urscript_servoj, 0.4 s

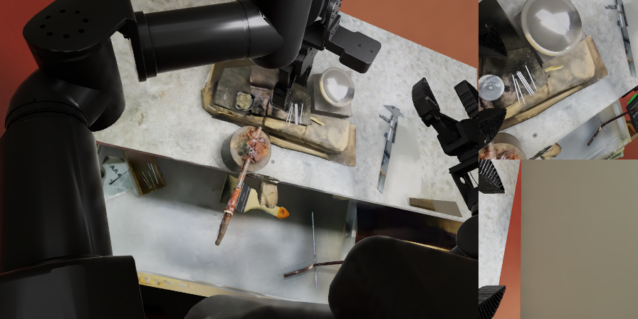R joints 3 -17 -32 -146 -22 68 29, 482 -329 236, 93 26 -27, 26 -96 -2, 105. L joints -68 17 -71 -89 2 39 -79, 434 -92 89, -20 -42 -88, -90 44 0, 66. Camera 112 236 722, 23 -34 -91, 13 -92 37
servoj([0.0530, -0.2959, -0.5664, -2.5439, -0.3862, 1.1864, 0.5073]) # right
rq_move(0) # right
servoj([-1.1866, 0.2931, -1.2361, -1.5566, 0.0306, 0.6886, -1.3754]) # left
rq_move(96) # left

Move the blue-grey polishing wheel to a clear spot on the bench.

servoj([-1.1631, 0.3043, -1.2446, -1.5643, 0.0272, 0.6784, -1.3631]) # left
rq_move(108) # left
